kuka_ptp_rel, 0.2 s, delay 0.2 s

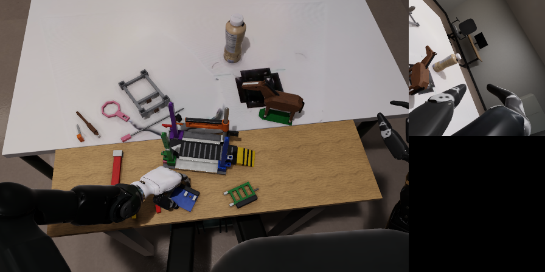R joints -12 -22 -31 -22 -20 -6 11, 427 -341 316, 85 53 -1, 25 -38 89, 27, tips -1 91 171, -1 139 179, -14 100 120, -32 100 120, -50 102 118. L joints -71 48 -114 -13 -18 15 22, 362 109 10, -26 -42 -87, 85 -52 -1, 59, tips -2 87 168, -7 157 175, 7 102 116, 26 106 115, 44 111 111. Camera 117 64 872, 44 -3 -90, -8 -100 0

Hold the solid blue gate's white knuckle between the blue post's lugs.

R: GRIP(31.7)
L: PTP_REL {A1 -2.45, A2 1.53, A3 0.52, A4 -3.08, A5 -1.33, A6 1.23, A7 -1.03}
L: GRIP(15.1)
